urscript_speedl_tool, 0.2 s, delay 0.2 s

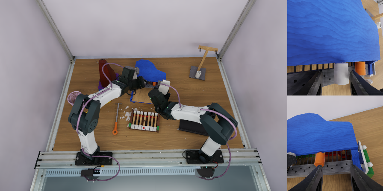R 91 819 522, 5 37 93, 97 19 -13, 33. L -2 840 567, 60 63 48, 76 -65 -9, 33. Camera 968, -1 87 50, 100 1 0

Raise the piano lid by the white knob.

speedl(in_tool([0.000, 0.000, 0.000, 0.00, 0.00, 0.00]), a=5) # right
rq_move(158) # right
speedl(in_tool([0.000, 0.000, 0.000, 0.00, 0.00, 0.00]), a=5) # left
rq_move(161) # left
